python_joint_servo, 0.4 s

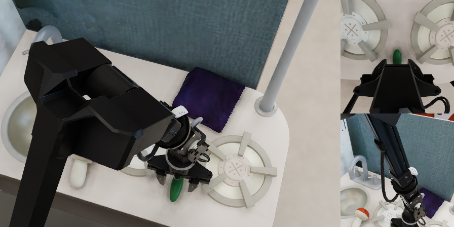R joints -30 31 37 1 23 -30, 220 -130 36, -5 2 -100, -2 -100 -2, 40. Camera 12 -168 721, 42 10 -90, 24 -97 0
arm.servo_j([-0.523, 0.548, 0.642, 0.018, 0.407, -0.525])
arm.gripper.move(0.040)

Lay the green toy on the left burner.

arm.servo_j([-0.525, 0.605, 0.632, 0.010, 0.364, -0.518])
